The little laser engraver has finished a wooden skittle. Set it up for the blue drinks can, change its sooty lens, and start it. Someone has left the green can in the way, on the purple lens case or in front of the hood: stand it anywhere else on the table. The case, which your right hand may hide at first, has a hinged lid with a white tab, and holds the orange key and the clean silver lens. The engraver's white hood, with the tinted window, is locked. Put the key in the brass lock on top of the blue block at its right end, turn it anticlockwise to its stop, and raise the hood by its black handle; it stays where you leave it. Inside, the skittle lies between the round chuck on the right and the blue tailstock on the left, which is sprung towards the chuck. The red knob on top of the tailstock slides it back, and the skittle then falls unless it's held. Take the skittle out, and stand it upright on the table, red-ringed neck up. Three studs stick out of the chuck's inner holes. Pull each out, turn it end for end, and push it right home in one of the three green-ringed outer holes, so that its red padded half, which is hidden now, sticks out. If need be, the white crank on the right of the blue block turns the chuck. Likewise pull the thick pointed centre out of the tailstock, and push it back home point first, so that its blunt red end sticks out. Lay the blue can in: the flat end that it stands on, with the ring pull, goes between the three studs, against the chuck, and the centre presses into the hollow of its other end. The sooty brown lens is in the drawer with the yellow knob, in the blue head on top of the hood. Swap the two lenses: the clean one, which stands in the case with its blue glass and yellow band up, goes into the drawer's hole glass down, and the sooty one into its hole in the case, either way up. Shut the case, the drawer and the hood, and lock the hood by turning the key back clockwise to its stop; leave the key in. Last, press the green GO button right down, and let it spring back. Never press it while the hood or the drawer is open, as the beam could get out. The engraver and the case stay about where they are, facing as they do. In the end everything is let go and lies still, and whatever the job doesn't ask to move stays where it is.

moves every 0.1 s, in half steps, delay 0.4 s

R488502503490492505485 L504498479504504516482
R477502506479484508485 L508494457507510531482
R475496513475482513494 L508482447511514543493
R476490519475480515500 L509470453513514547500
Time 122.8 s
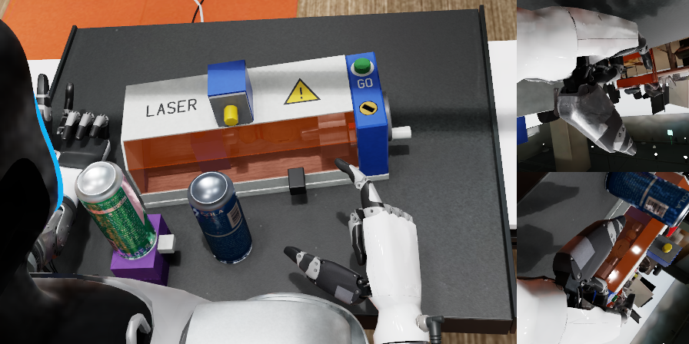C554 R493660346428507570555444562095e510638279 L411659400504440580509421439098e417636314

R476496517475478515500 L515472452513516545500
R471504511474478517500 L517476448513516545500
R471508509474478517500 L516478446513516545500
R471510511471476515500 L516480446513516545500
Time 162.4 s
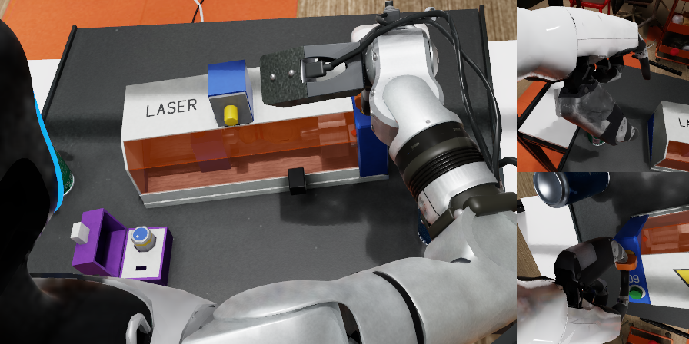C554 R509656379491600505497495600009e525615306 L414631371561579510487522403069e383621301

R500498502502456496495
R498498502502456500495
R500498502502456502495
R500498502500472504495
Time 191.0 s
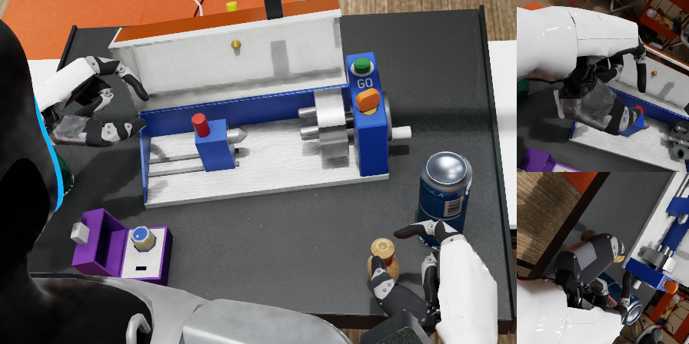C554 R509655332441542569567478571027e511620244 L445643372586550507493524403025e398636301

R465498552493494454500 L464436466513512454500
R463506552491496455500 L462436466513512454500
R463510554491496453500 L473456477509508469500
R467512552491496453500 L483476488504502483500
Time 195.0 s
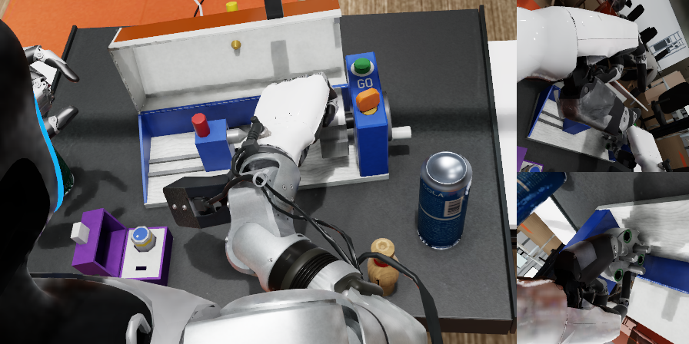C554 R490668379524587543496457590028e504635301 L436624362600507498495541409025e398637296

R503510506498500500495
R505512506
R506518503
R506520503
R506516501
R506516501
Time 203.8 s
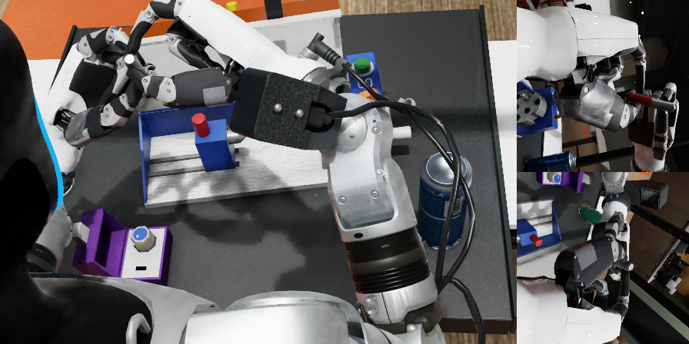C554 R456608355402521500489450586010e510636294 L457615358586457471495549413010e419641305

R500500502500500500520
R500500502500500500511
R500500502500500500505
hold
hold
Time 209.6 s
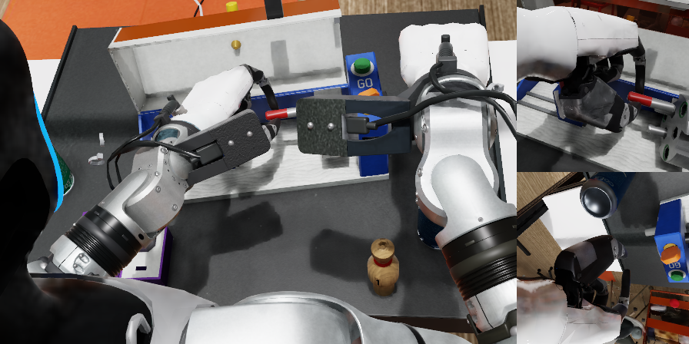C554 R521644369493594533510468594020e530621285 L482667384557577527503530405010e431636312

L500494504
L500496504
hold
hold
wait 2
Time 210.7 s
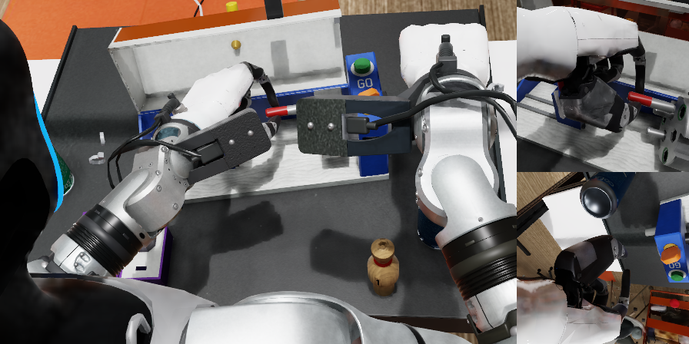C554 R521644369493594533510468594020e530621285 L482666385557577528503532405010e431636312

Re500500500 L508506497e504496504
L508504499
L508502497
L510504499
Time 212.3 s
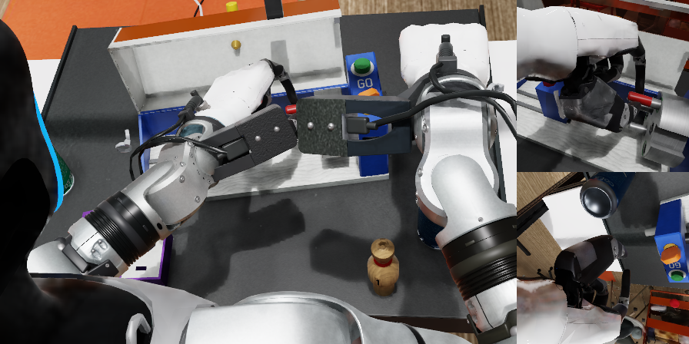C554 R521644369493594533510468594020e530621285 L489666384557577528504531405010e435633315

L512502501
Re500500500 L508502499e504494504
L508502499
L506502497
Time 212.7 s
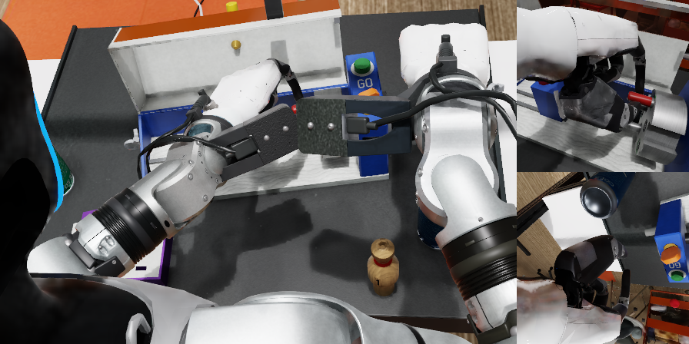C554 R521644369493594533510468594020e530621285 L491666385557577528504531405010e436632316

L504502498
L506502497
L504502498
L504502496
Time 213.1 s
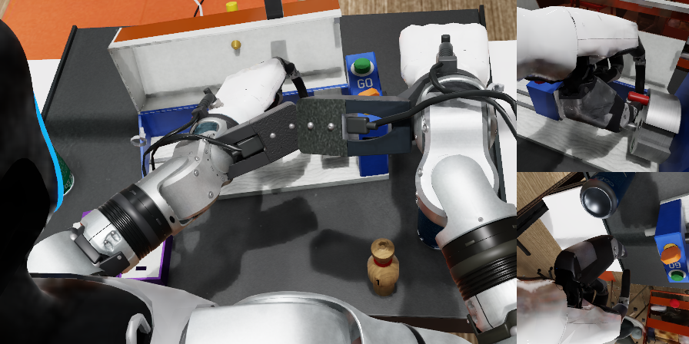C554 R521644369493594533510468594020e530621285 L492666385557577528505531405010e438631316

L506502495
L506500495
L504502496
Re500500500 L504500496e498500502
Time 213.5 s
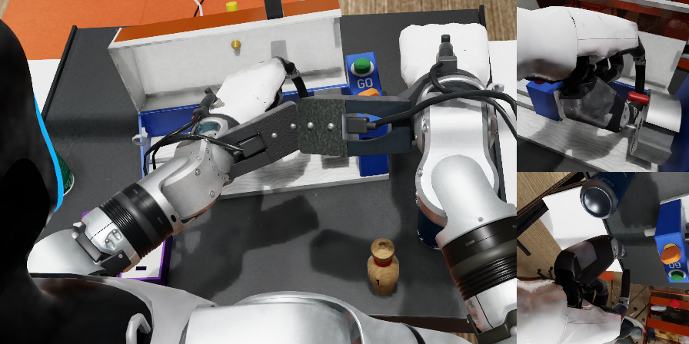C554 R521644369493594533510468594020e530621285 L492666385557577529505531405010e438631316

L503500490500502500494
Re500500500 L503500492e494504499
L501498488502500500494
Re500500500 L501500492e494504499
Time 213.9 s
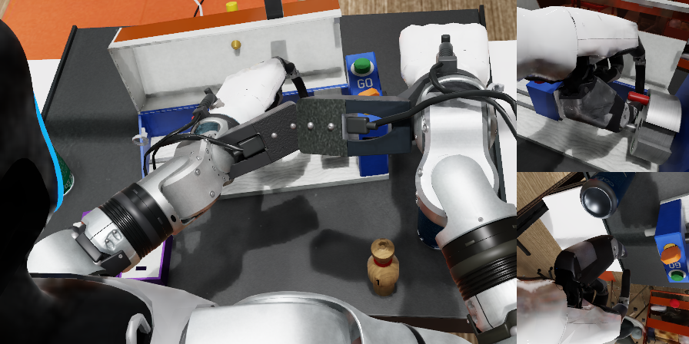C554 R521644369493594533510468594020e530621285 L492666385557577528505531405010e438631316

L501500488504500500494
Re500500500 L501500492e494504499
L501500486
Re500500500 L501500490e496504498
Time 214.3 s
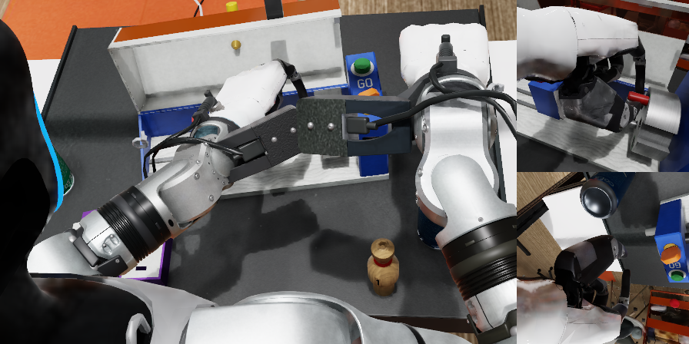C554 R521644369493594533510468594020e530621285 L492666383557577529504532405010e437632316

L501502488502500500494
Re500500500 L501502494e496502498
L501502490504500500494
L501506486
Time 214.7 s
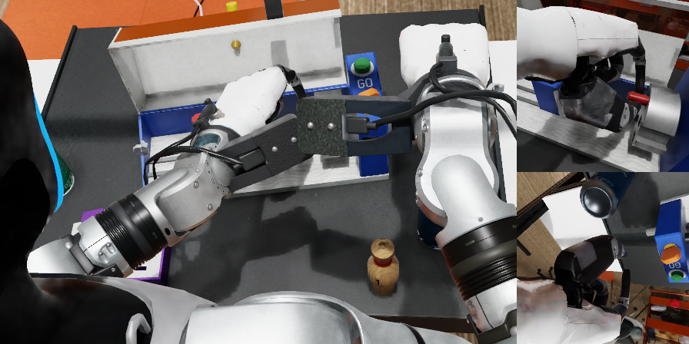C554 R521644369493594533510468594020e530621285 L492667381557577529504533406010e435633315

Re500500500 L501504488e495506494
L501504490504500500494
Re500500500 L501502494e496502498
L501504492
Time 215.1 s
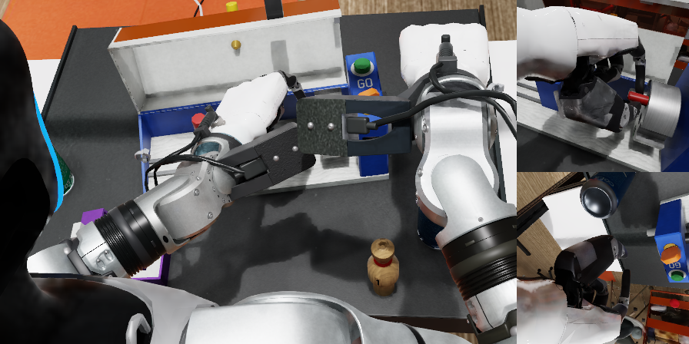C554 R521644369493594533510468594020e530621285 L492667380557576530504534406010e435633314

L501506490504498500494
Re500500500 L501504494e498504496
L501506494
Re500500500 L504504496e498500500
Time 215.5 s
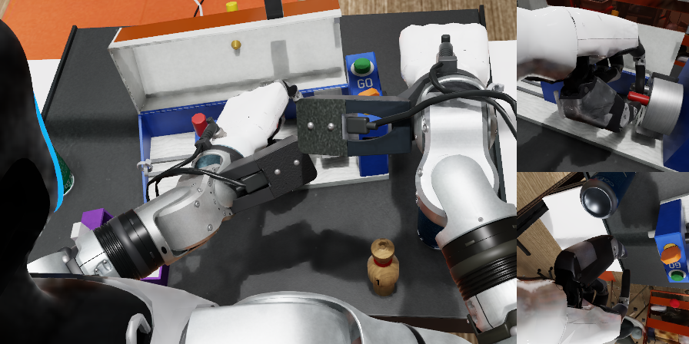C554 R521644369493594533510468594020e530621285 L492669378556576531504535407010e434634313

L503506494504502498494
L503508494
Re500500500 L504504496e498502498
L501510494
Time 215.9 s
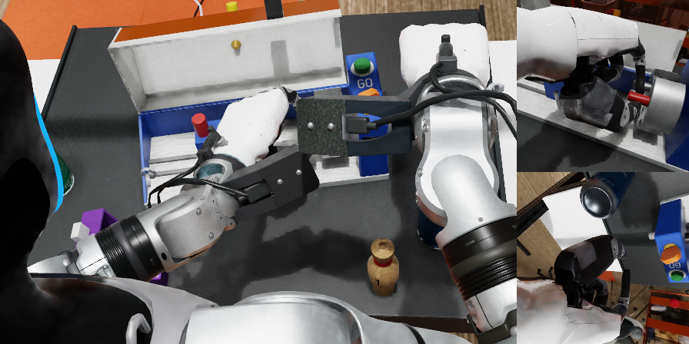C554 R521644369493594533510468594020e530621285 L492670377556576533505537407010e434635313

L503514494502500500494
Re500500500 L501512494e502500498
L499510494
L502506496
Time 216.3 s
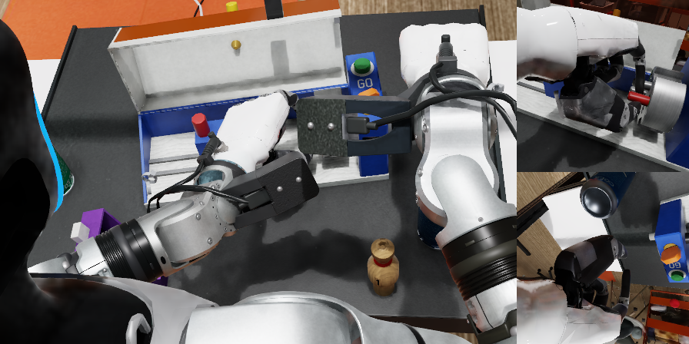C554 R521644369493594533510468594020e530621285 L492671377556575534504538408010e433635313

L500506496
L500506496
L502504496
L500504496
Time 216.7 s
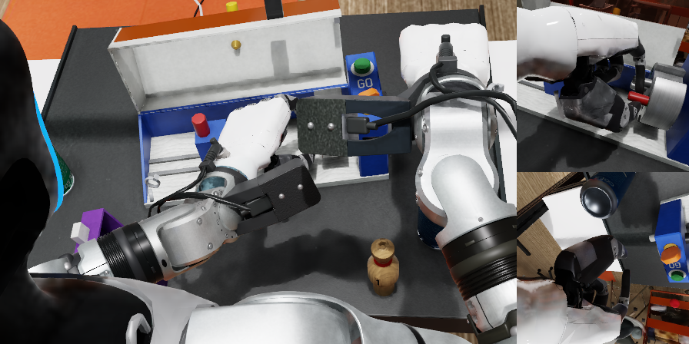C554 R521644369493594533510468594020e530621285 L492672376556575535504540408010e433635313

L500504496
L502504496
L500504496
R500500500500500500495 L500504496498500500515
R500500500500500500495 L501506494498500500515
L501506494498500500511
L498502498500498500505
L497486494
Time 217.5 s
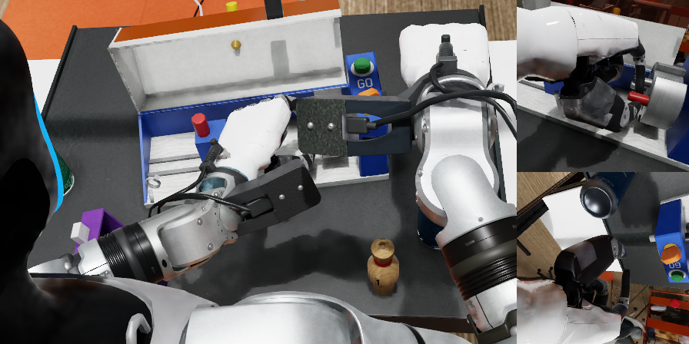C554 R521644369493594533510468594020e530621285 L492672376556575535504540408010e433635313

L495472488502500498500
L476452486501506492500
L451442491505508485500
L460446498506506485500
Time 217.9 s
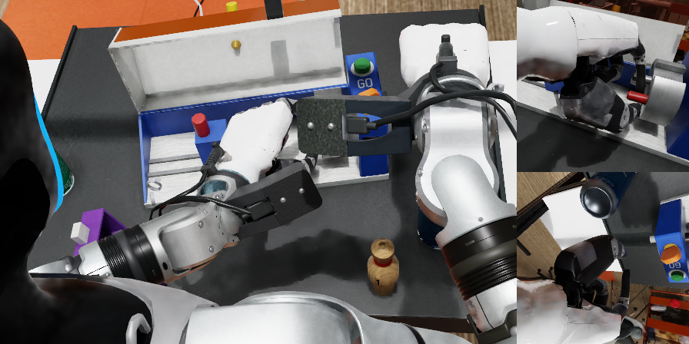C554 R521644369493594533510468594020e530621285 L492672375557575534505539408015e431636312

R474496505490496497500 L461444496504506481500
R449494509481492492500 L450440501504508479500
R433492511476490486500 L434434499504510477500
R433500509474490485500 L437430497505512473500
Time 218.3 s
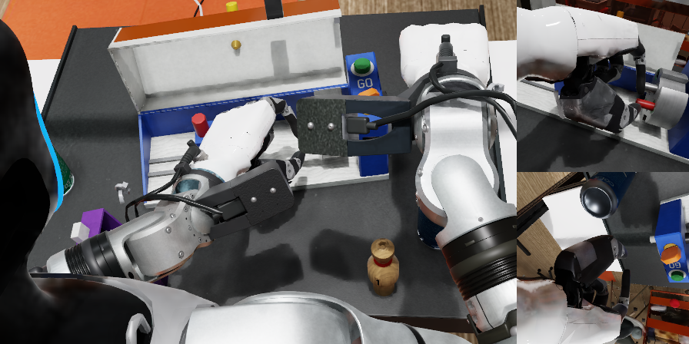C554 R521644369493594533510468594020e529620287 L488666371563572530501538407016e423638311

R435504509472490487500 L435428497505512471500
R439506508472492485500 L432428499505510469500
R462510504479496490500 L452442505504506477500
R464512506480498486500 L450444505504506477500
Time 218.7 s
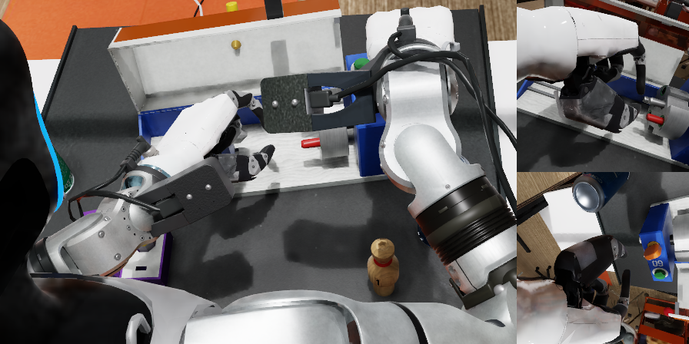C554 R510641371497598522503478598020e528618296 L479658369573564525499537407016e410638308

R457512511478496484500 L436444505504506477500
R448506518478494482500 L426442502503508474500
R456528523476496480500 L426432502505510471500
R463546530475498476500 L422432504507510469500
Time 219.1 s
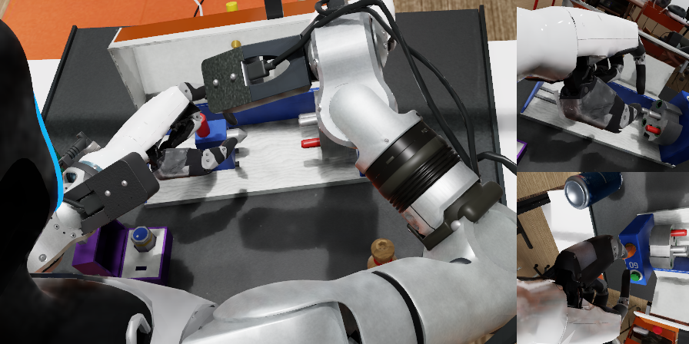C554 R502642373503600508498492600020e522615308 L471650366583553519497537407016e399635303

R470554535477500476500 L420436506505508471500
R484560538484502478500 L418436505505508471500
R494562537490502479500 L416436505505508471500
R500558534492502481500 L418440507505506473500
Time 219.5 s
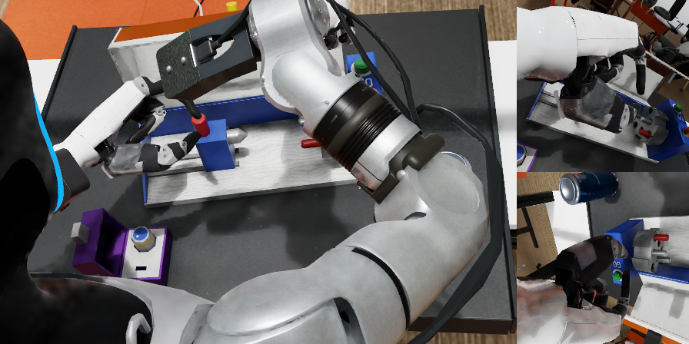C554 R492646377512599495494506600020e514613317 L460643364591540510495537407016e392632299

R501536526497502486500 L437454511504500481500
R506524515499500490500 L443460510503498486500
R503516510501498494500 L447464510503498488500
R497512508502496496500 L447464512503498488500
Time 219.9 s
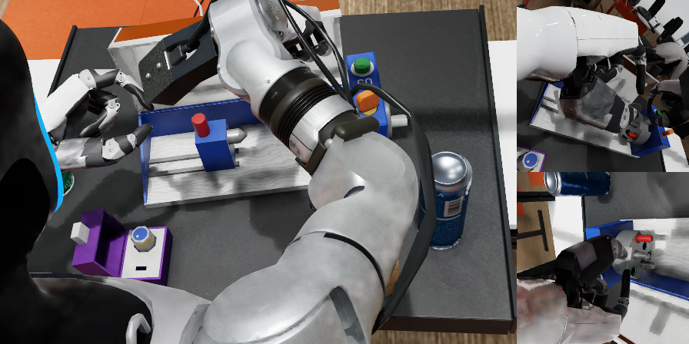C554 R488658382521597485496516599020e503613323 L450634362597524502492539408016e388629296

R494514505 L451468511503498490500
R494512501 L457472513503496492500
R492510501 L459472514503494492500
R492508501 L463472514503494494500
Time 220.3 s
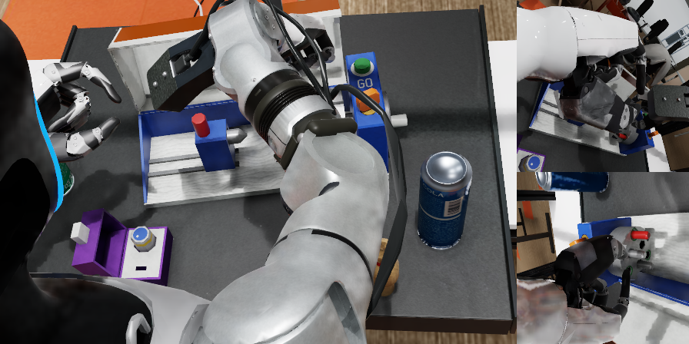C554 R490662384524596484498517599020e499613324 L444630361599516498492539408016e387628296

R494508503 L463474514503496494500
R492508503500496496500 L463474512503496494500
R492506501500496496500 L463474514503494494500
R492502501 L469478515504492496500
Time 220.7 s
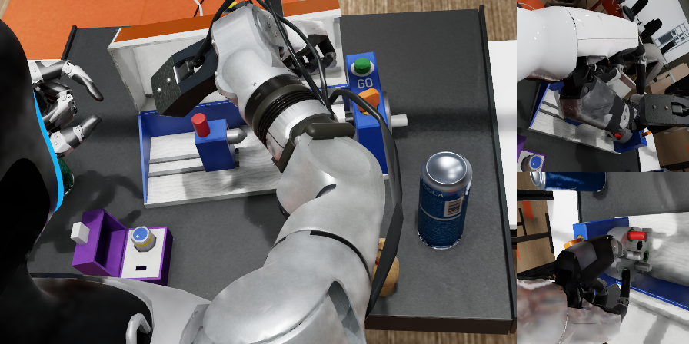C554 R491664384524596484499517599020e498613324 L441628360599511496492539408016e387628296

R490496503502494496500 L473482515504492498500
R492496503 L477484514504492500500
R492496503 L478484516504492500500
R492496503 L478484516502492500500
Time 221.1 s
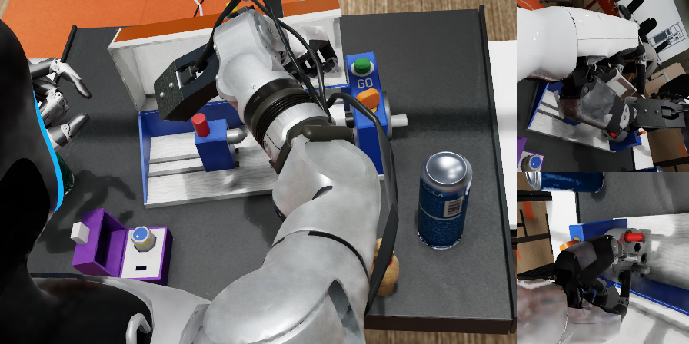C554 R491666384525595484499517598020e497614324 L439627360599508494491540409016e387627296

R492496503 L478484516502492500500
R494494505 L485488512502494498500
R496494504 L491494507
R498496502 L492496505
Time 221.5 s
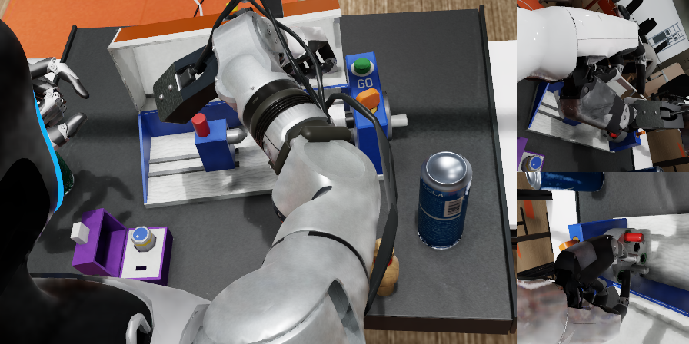C554 R490666384526595484498518598020e497614324 L438626360599509494491540409016e386627296

L496498502
hold
hold
hold
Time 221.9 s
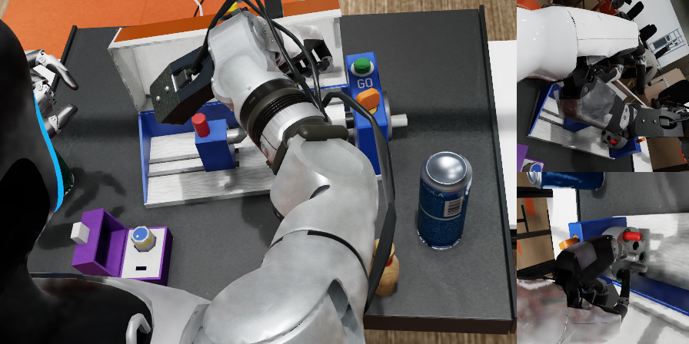C554 R490666384527595484497517598020e497614324 L436625361600508497494541409016e386627296

hold
R502506500502502502500
R504512498504502502500
R504512498
R508514497506500499500
R510516497508500499500
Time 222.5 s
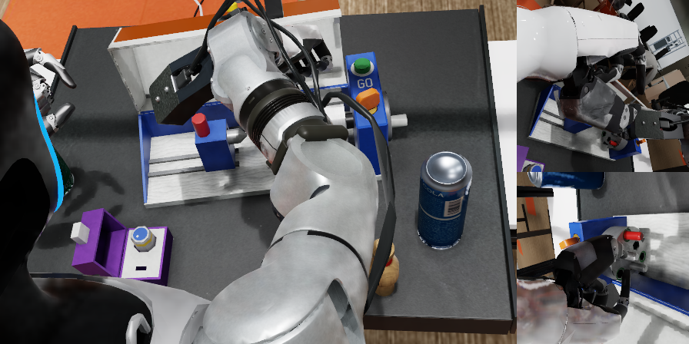C554 R490665385527595485497517599020e497614323 L436625362600508497494541409016e386627296

R508514495
R506512497506502501500
R510514497506502501500
R510514497
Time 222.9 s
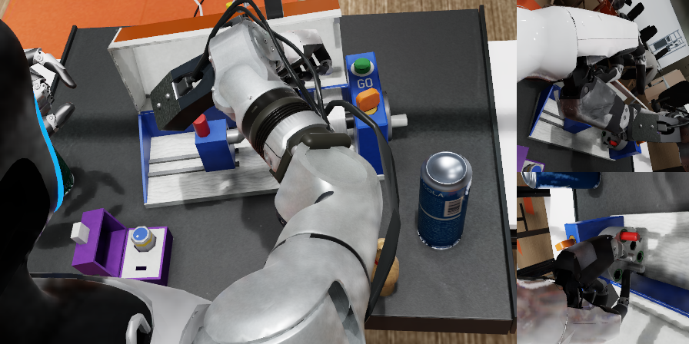C554 R490668384526596488496513599020e498616322 L436625362600508497494541409016e386627296

R508508497
R506506497
R504506498
R506506497
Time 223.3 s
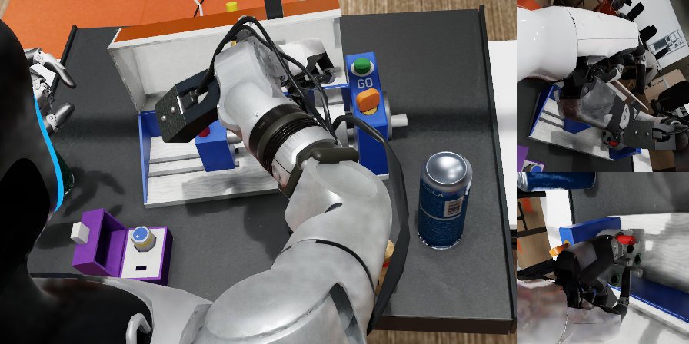C554 R490669384526596491496510599020e499618321 L436625362600508497494541409016e386627296

R506506497
R506504497
R504502498
hold
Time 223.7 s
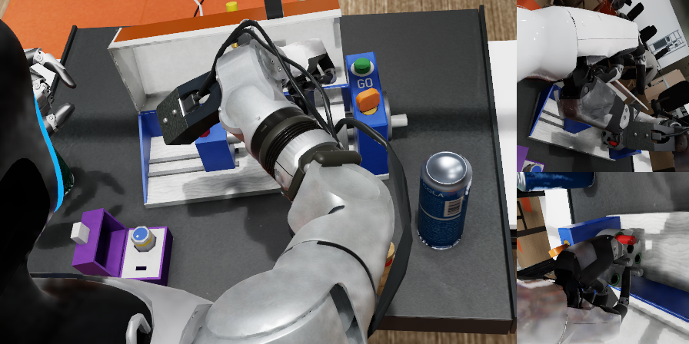C554 R490669384526596492496509599020e500618321 L436625362600508497494541409016e386627296

hold
hold
hold
R500500500502500500482 L500500500500500500512
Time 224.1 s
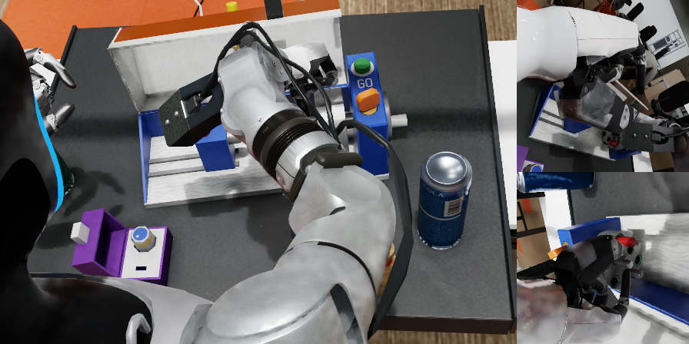C554 R491670383526596492497510599020e500619320 L436625362600508497494541409016e386627296

R500500500502500500482 L500500500500500500512
R500500500502500500494 L500500500500500500507
R500500500500500500494
R500500500500500500494
hold
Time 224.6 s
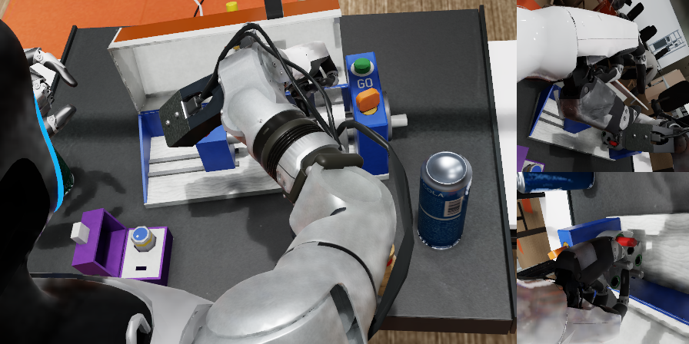C554 R491670383526596492497509600010e500619320 L436625362600508497494541409023e386627296

R500502498516500500494
R501504494532500501494
R499504492544500501494
R499504490546500501494
R499506490544500501494
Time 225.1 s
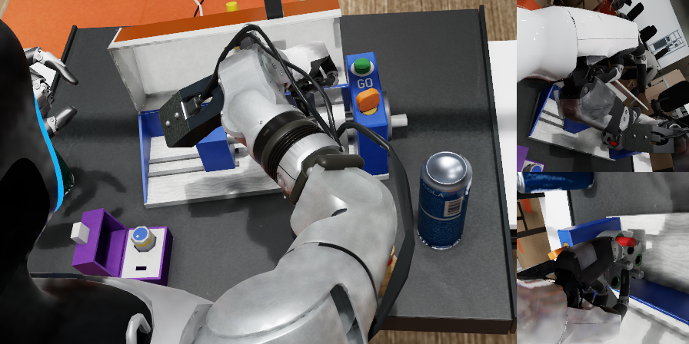C554 R491670383526597494497507600010e501621318 L436625362600508497494541409023e386627296

R499508490544500501494
R491510489540500502494
R485512488534500502494
R471512489520500500494
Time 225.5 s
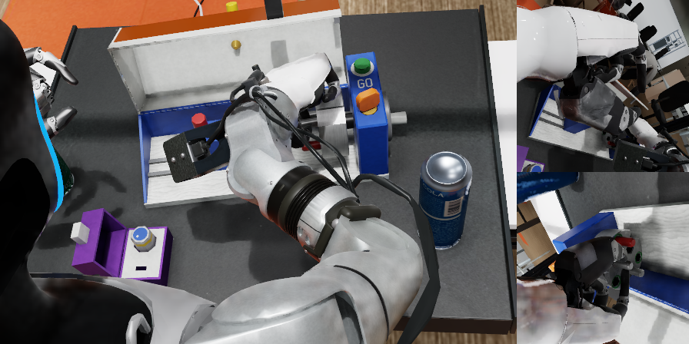C554 R491670383525594522496478597010e504628311 L436625362600508497494541409023e386627296

R457510492510500499494
R441506492502496500494
R429502491500492502494
R420474484497484512494
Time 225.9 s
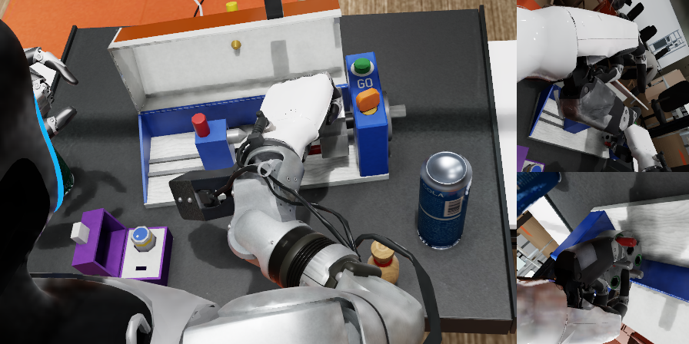C554 R491671382525587542498457590010e502634304 L436625362600508497494541409023e386627296

R445448478498486516494
R466448485501488514494
R462442484502488516494
R464436480500486520494
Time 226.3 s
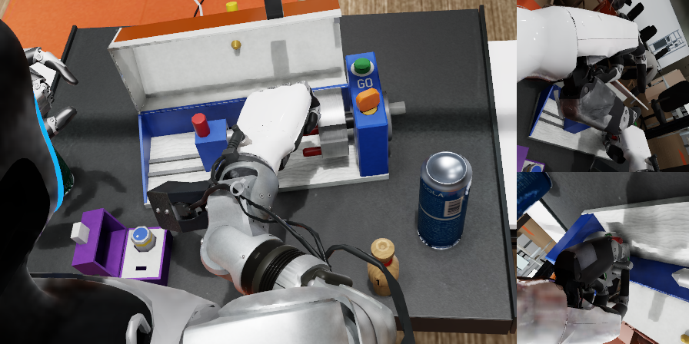C554 R481672380523588542498458591010e499635304 L436625362600508497494541409023e386627296

R463424478502484522494
R461422476503484524494
R463416476503484526494
R465414476503484528494
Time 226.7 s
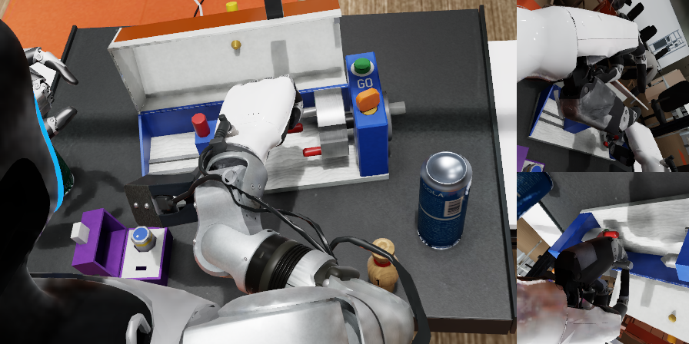C554 R478662377512590542497458591010e503634304 L436625362600508497494541409023e386627296

R465414474501480532494
R465418472500478536494
R471438477499482528494e513498493
R474442479499480532494
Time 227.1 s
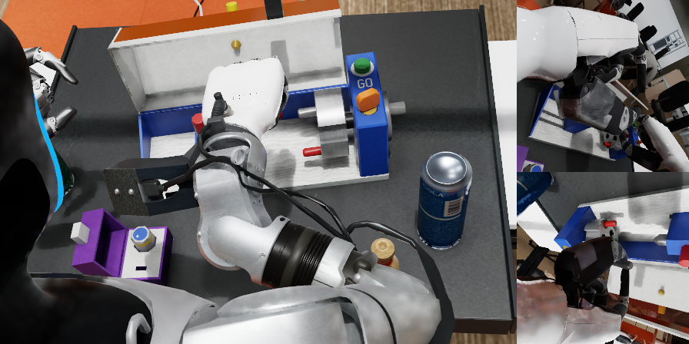C554 R473649373496590543495457590010e508631304 L436625362600508497494541409023e386627296

R478444478498480536494
R475444474498474542494
R475446476500474542494
R477452476500474542494
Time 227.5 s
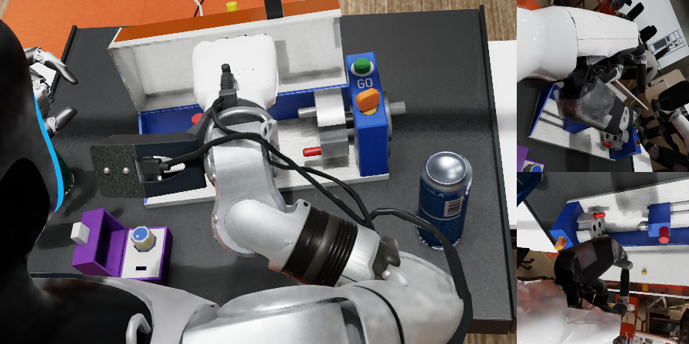C554 R468638369476588541493457590010e512629304 L436625362600508497494541409023e386627296

R478452478500474542494
R480454478501474544494
R480452478501474544494
R480454478499474544494
